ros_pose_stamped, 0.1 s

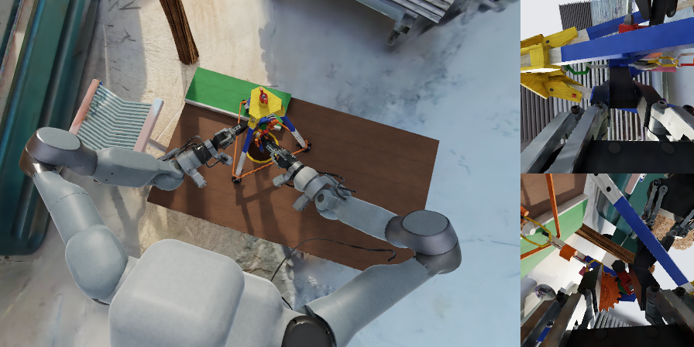R 493 17 378, 48 86 -16, -41 38 83, 32. L 518 88 417, 78 -62 7, 11 2 -99, 24. Camera 115 -83 1541, 23 7 -97, 30 -95 0
right_pose: {position: {x: 0.4929, y: 0.0172, z: 0.3783}, orientation: {x: -0.023, y: 0.761, z: 0.556, w: 0.335}}
right_gripper: {position: 0.0320}
left_pose: {position: {x: 0.5185, y: 0.0884, z: 0.4170}, orientation: {x: -0.270, y: 0.625, z: -0.647, w: 0.342}}
left_gripper: {position: 0.0240}

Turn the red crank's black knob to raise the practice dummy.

right_pose: {position: {x: 0.4919, y: 0.0186, z: 0.3800}, orientation: {x: -0.026, y: 0.760, z: 0.557, w: 0.333}}
right_gripper: {position: 0.0337}
left_pose: {position: {x: 0.5186, y: 0.0887, z: 0.4171}, orientation: {x: -0.270, y: 0.625, z: -0.648, w: 0.342}}
left_gripper: {position: 0.0000}
